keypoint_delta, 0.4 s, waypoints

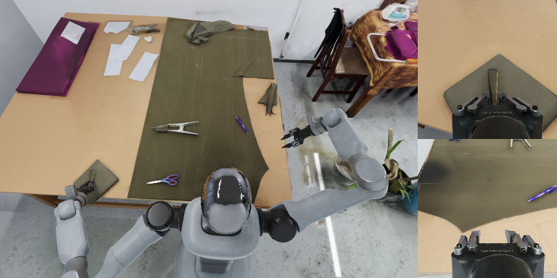R 413 1115 630, -59 81 3, 5 0 100, 48. L -643 1234 453, -15 67 73, 98 0 20, 15. Camera 1267, 1 86 51, 100 -1 0

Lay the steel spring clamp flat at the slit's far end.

R500500500500500495500500504 L500500500525500506472500494
